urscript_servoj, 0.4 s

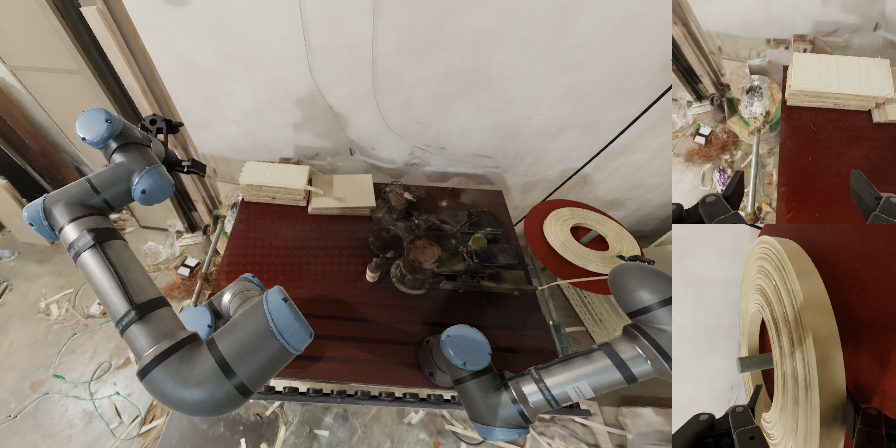R joints -158 -146 -76 -31 146 21, 372 -1060 38, 83 15 -53, -52 -9 -85, 63. L joints -44 -54 -111 -86 70 41, 376 428 409, 46 -2 -89, 2 -100 3, 88. Camera -189 -34 1031, 56 4 -83, 7 -100 0
servoj([-2.7638, -2.5398, -1.3307, -0.5343, 2.5547, 0.3592]) # right
rq_move(70) # right
servoj([-0.7671, -0.9454, -1.9396, -1.4997, 1.2172, 0.7110]) # left
rq_move(0) # left

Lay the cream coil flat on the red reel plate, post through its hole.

servoj([-2.7629, -2.5465, -1.3383, -0.5243, 2.5425, 0.3661]) # right
